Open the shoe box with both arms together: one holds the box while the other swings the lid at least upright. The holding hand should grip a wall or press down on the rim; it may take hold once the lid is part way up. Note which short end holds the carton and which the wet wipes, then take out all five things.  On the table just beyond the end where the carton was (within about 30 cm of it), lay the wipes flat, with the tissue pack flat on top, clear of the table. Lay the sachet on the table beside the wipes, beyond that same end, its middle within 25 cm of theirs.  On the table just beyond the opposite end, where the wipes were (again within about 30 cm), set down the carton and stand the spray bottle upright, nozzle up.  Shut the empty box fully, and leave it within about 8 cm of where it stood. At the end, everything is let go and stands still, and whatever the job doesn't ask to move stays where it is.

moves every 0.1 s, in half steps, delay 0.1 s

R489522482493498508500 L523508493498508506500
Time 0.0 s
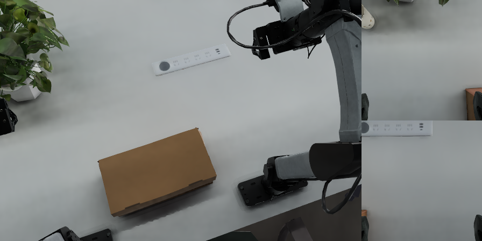C565 R557632361484589542595501532098 L400631309486589543595500531098

R478546465486494516500 L547518487494518511500
R478542465486494516500 L544514483496516511500
R469534460490492522492 L545508480499518515500
R464532458491492526492 L544508477500520517500
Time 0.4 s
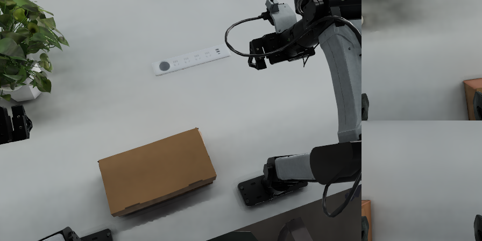C565 R556640357481592533594507533096 L407635308488590541597503522098

R461544448488492530495 L553518476496524518500
R459548448484492533481 L557518475496526518492
R456550449486492535481 L551518475497524520492
R458546451486492535490 L547518474498522518495
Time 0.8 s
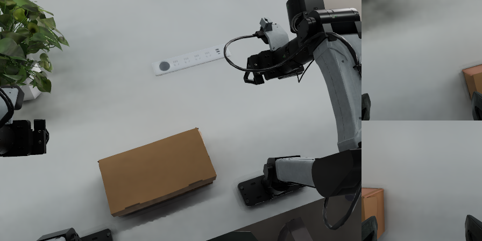C565 R551649349470593522592521535077 L417638304488591540599510507093

R455546453486492535481 L545518473498522518491
R455544453486492535481 L543518475498520518491
R456544455486490535490 L540520476497518516495
R457544453486490535481 L539520473497518516491
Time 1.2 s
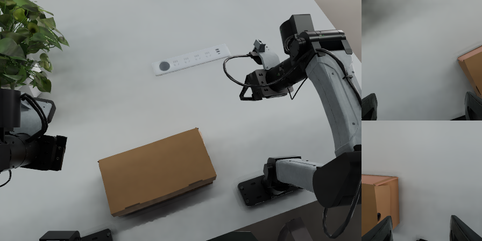C565 R547660340458590510587536533054 L427642300488591540597519488082

R456544451485490537481 L540522471497518516491
R458542451487492538490 L538522471497518516495
R458542451487492538480 L536522468495516515490
R458542451487492538481 L533524467494516517491
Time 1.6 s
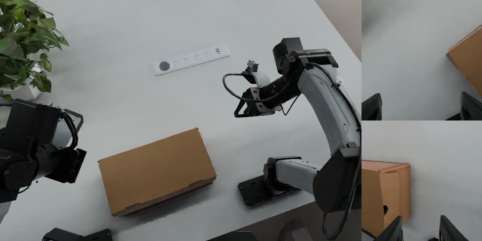C565 R542671332447585498580551530030 L436646297488591541593525471071

R459540452485492537490 L531524464494516517495
R460542450484492539484 L528528461492516518491
R460544450484492539484 L528528461493516519491
R461542453482492538500 L526528462493516519495
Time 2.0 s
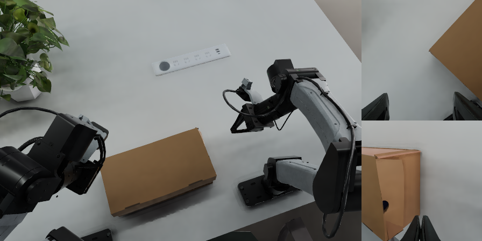C565 R538681324437577488572564527002 L446649293489591540585529456059

R460544457482492540500 L529530464493518519491
R459546458481492542500 L531532464493518521491
R462540462482494538500 L526530467493516521495
R463532472487494538500 L531534466494518523491
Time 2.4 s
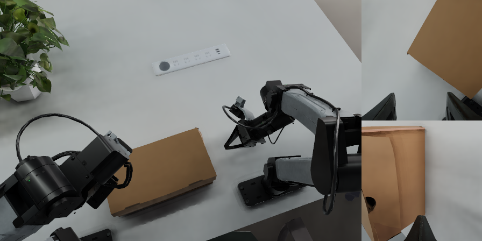C565 R534691315428565475562576520000 L455654288491591540575533442048

R461528484489496538500 L534536463496520524491
R464518488491498533500 L526532467497516522495
R473504493495500526500 L529530470497516520500
R481488500502502520500 L536530470500518519500
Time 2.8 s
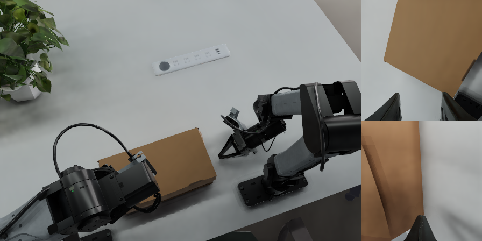C565 R531699312422554468552584515000 L464659283489592538562536430039

R485482499500502517500 L534530474502518520500
R487482494495502513500 L540532471502520518500
R489482490494502513500 L536528476503516516500
R489484488492502512500 L535524478504516514500
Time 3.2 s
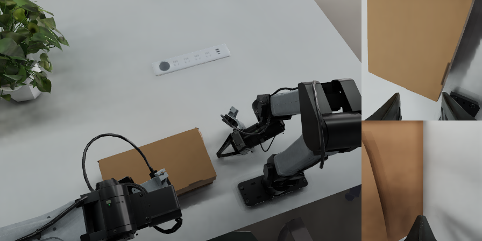C565 R530699313420553470549585518000 L472664277487592538548539422039

R491486489492502510500 L527520482504514512500
R496490488492502506500 L521514488505510510500
R497492490492500504500 L516510491506508508500
R499494491494500500500 L513508494506506508500
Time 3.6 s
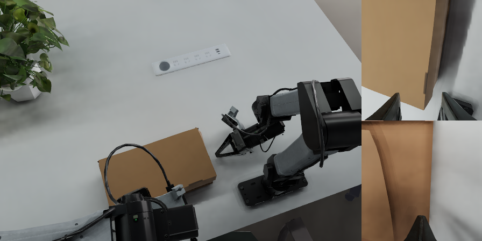C565 R529698313418549471546587517000 L478668273487591539538540417039

R501496492 L510504495506504508500
R502498494 L508502496506504508500
L507500498506504506500
L509498499506504506500
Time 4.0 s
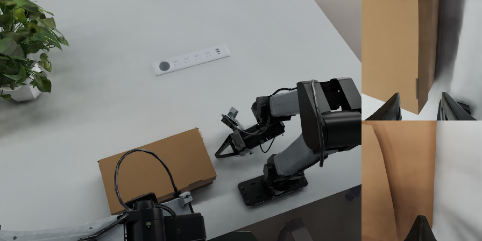C565 R529697312418548469545588515000 L481671271486591539534541415039

L509496499506504506500
L506494502507502505500
L503490503506500502500
L500488506506498502500
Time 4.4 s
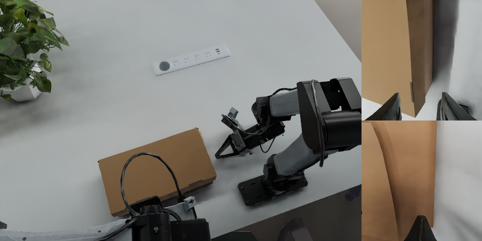C565 R529697312418547469545588515000 L482672270486591539530542414039

L498488506506498502500
L498488506506498502500
L498488506506498502500
L496490505505498504500
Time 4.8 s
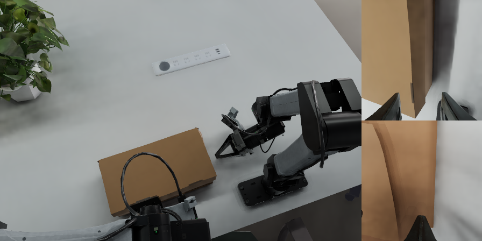C565 R529697312418548469545588515000 L483672270486591540531542415039

L492494504504498506500
L489496501502500505500
L489496501
L492498499
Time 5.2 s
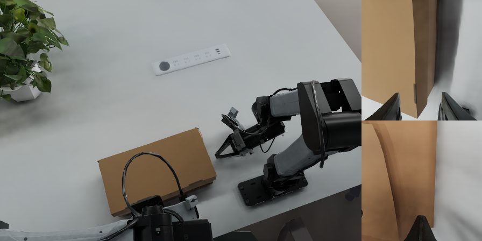C565 R529697312418548469545588515000 L483671271486590542531544416039

L494498500
L496498499
hold
hold
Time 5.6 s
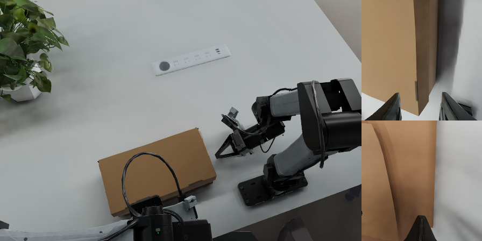C565 R529697312418548469546588515000 L482671271484589542531545416039

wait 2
R485506495
R469514487500498500500
R458516486504496501500
R451514500504502506500
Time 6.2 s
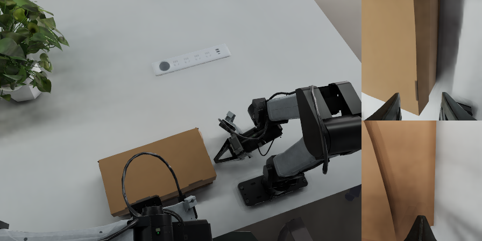C565 R527699307420550465548587514000 L482671271484589542531545416039

R456504517507506509500
R460498524507508511500
R469490529506508513500
R476488526506506513500
